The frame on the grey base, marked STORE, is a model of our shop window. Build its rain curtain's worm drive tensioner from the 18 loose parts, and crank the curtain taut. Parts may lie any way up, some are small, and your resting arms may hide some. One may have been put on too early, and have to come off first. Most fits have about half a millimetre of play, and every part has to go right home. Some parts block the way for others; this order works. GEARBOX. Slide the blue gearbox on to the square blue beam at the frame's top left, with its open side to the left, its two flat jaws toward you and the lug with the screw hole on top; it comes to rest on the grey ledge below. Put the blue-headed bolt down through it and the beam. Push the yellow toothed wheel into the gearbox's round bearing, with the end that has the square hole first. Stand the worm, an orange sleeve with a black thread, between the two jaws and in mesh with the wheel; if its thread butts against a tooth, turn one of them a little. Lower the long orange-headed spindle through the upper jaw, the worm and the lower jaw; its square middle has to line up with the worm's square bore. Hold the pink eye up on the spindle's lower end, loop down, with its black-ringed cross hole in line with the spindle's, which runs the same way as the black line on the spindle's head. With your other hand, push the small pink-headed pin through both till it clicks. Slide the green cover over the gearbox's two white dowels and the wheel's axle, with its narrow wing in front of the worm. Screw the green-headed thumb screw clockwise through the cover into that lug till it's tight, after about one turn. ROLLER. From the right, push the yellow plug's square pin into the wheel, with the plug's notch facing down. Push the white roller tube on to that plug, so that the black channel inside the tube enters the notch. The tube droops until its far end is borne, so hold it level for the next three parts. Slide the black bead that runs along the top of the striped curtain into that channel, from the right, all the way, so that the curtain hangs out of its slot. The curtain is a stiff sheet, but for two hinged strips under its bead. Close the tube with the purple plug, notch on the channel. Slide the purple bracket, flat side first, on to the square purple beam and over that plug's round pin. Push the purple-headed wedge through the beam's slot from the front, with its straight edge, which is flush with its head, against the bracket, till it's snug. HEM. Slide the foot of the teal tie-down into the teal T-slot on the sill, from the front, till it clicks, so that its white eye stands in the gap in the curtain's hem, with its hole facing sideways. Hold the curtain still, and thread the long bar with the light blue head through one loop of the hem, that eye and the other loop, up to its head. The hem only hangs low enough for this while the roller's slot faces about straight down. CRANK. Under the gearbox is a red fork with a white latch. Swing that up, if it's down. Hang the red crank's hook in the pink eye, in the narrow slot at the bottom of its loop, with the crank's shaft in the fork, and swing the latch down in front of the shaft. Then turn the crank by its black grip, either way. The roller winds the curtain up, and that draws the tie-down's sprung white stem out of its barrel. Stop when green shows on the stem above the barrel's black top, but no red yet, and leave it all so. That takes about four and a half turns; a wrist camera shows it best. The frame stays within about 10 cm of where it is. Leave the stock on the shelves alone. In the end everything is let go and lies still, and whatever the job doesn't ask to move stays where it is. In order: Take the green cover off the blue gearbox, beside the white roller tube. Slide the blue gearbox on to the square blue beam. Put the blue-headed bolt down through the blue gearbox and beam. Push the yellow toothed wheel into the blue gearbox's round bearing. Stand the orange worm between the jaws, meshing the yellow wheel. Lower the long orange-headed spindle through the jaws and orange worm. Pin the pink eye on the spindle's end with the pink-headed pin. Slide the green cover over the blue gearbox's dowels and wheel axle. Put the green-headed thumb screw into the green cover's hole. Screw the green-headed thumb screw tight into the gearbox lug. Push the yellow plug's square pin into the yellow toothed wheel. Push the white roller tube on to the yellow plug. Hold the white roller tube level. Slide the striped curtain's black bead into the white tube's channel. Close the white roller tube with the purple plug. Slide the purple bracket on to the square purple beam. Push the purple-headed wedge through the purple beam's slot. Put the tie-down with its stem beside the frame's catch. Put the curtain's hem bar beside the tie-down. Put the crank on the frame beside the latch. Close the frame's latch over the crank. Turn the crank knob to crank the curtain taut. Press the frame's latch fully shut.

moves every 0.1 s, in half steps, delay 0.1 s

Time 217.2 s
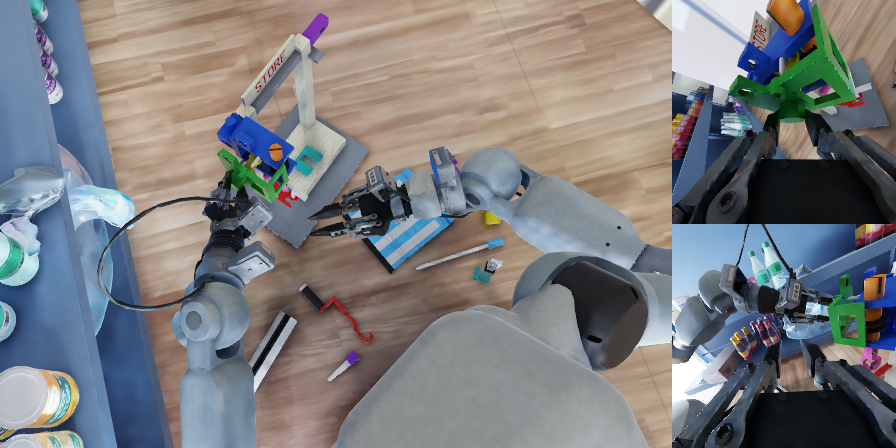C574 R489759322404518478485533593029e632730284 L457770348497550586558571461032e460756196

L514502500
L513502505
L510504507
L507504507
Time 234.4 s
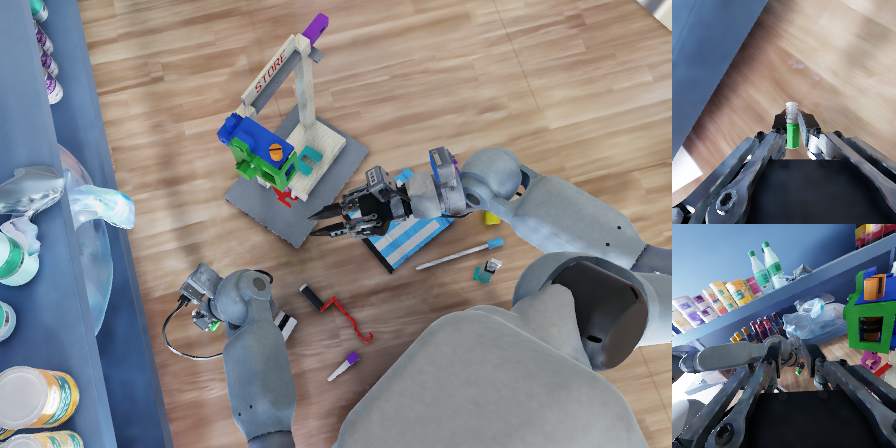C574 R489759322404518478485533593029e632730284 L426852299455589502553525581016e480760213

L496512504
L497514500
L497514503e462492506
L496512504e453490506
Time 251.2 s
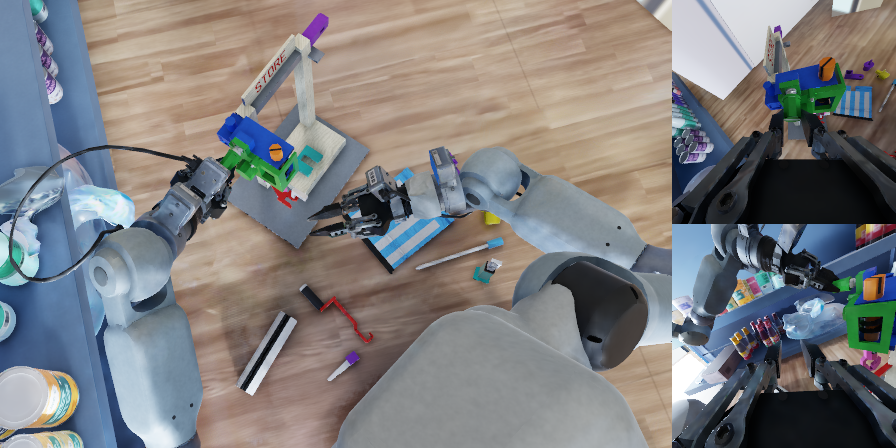C574 R489759322404518478485533593029e632730284 L457755350528565571579526445023e449749218

Le522510512
Le547520524
Le549520523
hold
hold
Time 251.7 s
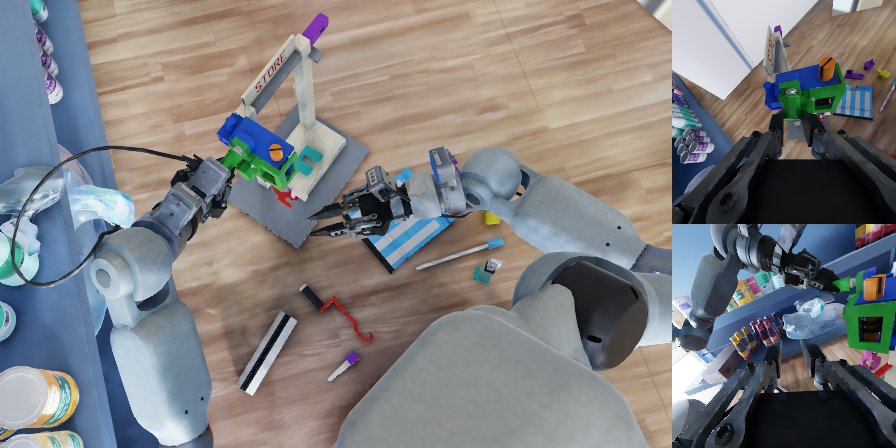C574 R489759322404518478485533593029e632730284 L457755350528565571579526445023e453751220

hold
hold
L500500500508500514490
L499500501518500527490
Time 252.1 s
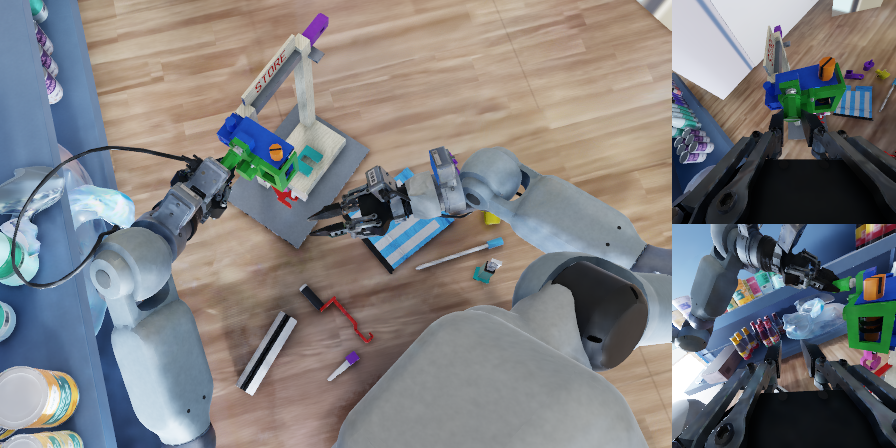C574 R489759322404518478485533593029e632730284 L456755350526564572578530445023e454752218

L501500499522500532490e507514446
L500500497522500532490e503512442
L500500497522500535490
L501500499522500535490
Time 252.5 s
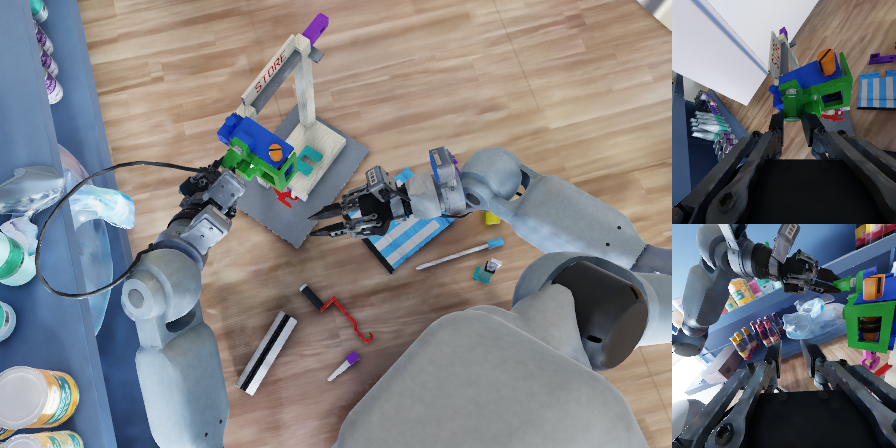C574 R489759322404518478485533593029e632730284 L456755350512556582568555452023e457754209

L501500499522500532490
L501500499522500532490
L500502497522498532490
L500502497522498532490e496498449
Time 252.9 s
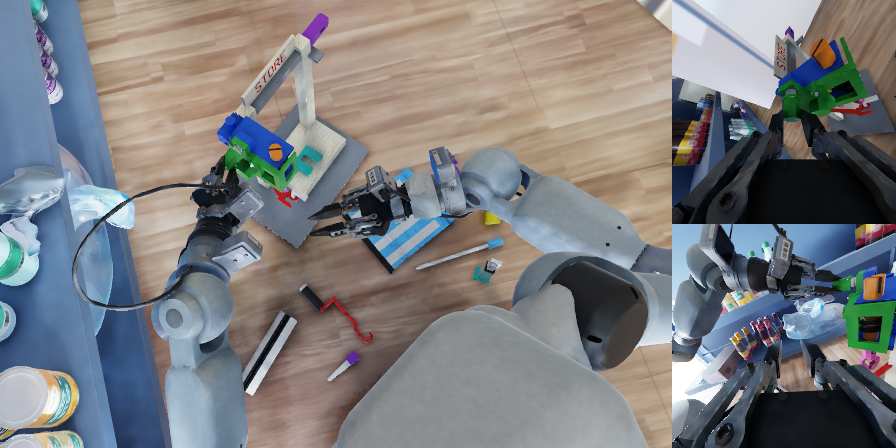C574 R489759322404518478485533593029e632730284 L456755350500544590553576463023e460756199

L501502499522500532490e490494452
L501500499522500535490
L500500500520500533490
L500502500522500532490
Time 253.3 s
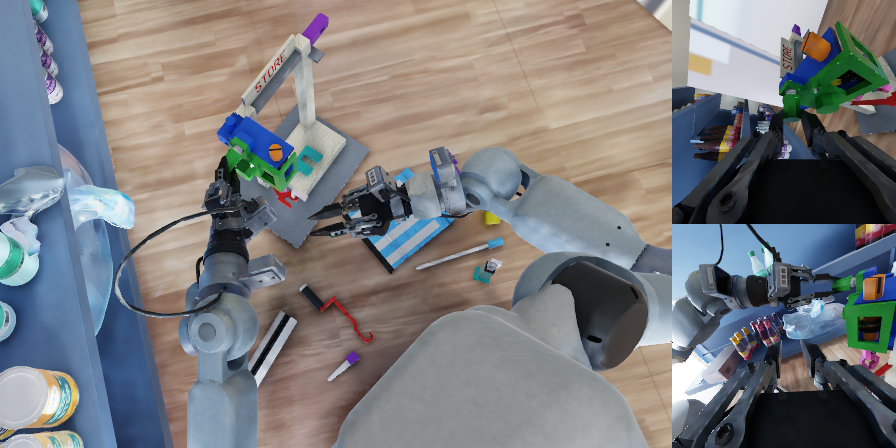C574 R489759322404518478485533593029e632730284 L456755350491528596534591477023e460756191

L500502500522500532490
L500502500522500532490
L500502500520500533490
L500502500520498533490
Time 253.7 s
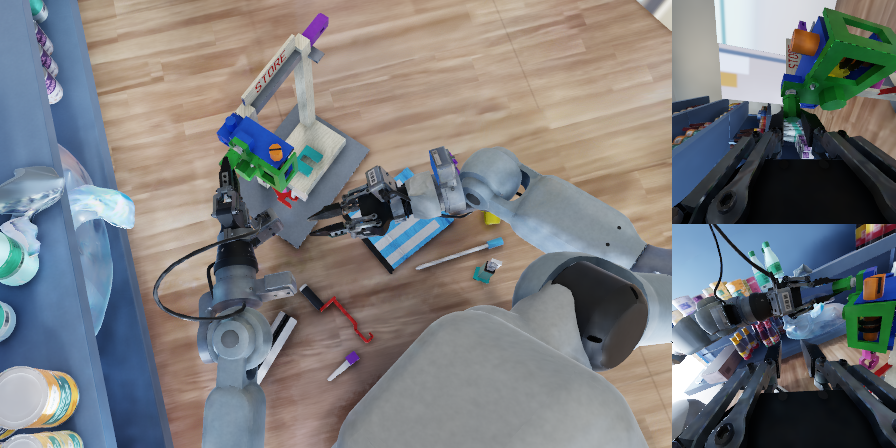C574 R489759322404518478485533593029e632730284 L456754350487510599513599492023e461755186

L500502500523498533490
L501502501523500533490
L500500503522500532490
L500500503520500533490
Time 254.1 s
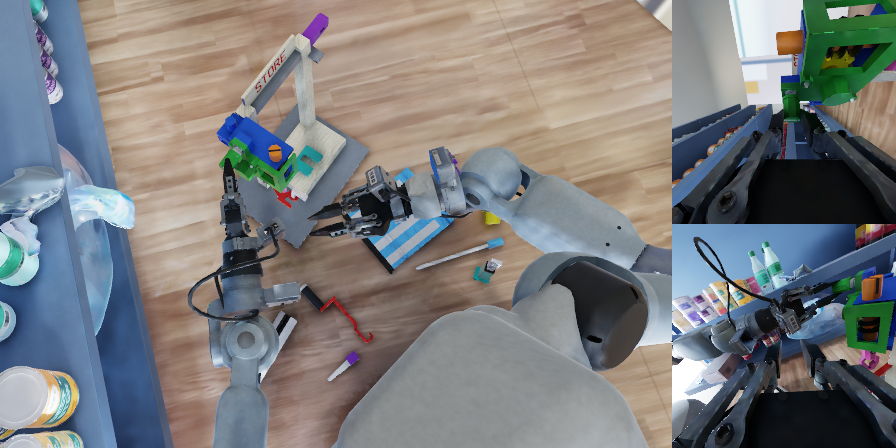C574 R489759322404518478485533593029e632730284 L456755350486490599490599508023e461755186

L500500503522500535490
L501498501523500533490
L501500501523498533490
L500498503523498533490
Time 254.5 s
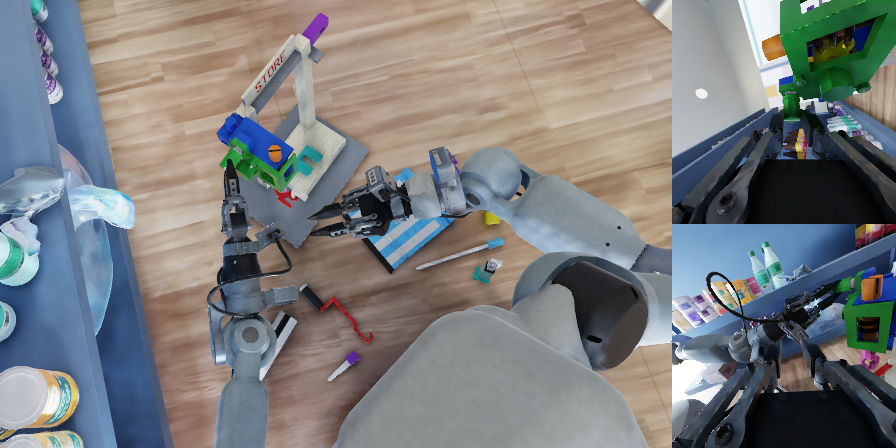C574 R489759322404518478485533593029e632730284 L456754350490472596468592523023e461756190

L500498503522500535490
L500500503522500535490
L501500501523500533490
L500500500523500533490
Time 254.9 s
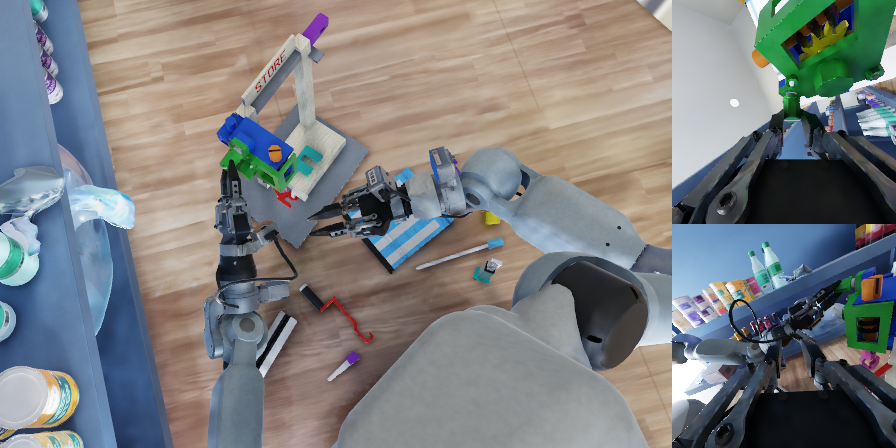C574 R489759322404518478485533593029e632730284 L456754351498456590449578537023e460756197

L500500500522498535490e491496552
L500500500522498535490
L501500501523500536490
L501500501523500536490
